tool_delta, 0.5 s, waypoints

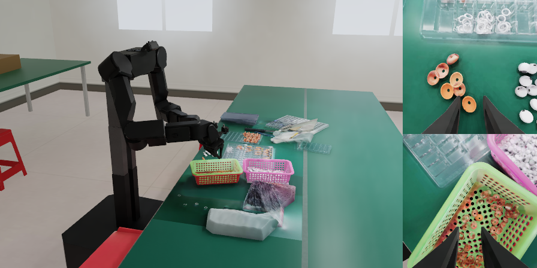R 75 705 1641, 32 91 25, 64 -2 -77, 28. L 51 801 2002, 54 84 -10, -17 0 -99, 28. Camera 815, 0 34 94, 100 0 0

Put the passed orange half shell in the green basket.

R500500500500500500502 L503500497499502500478
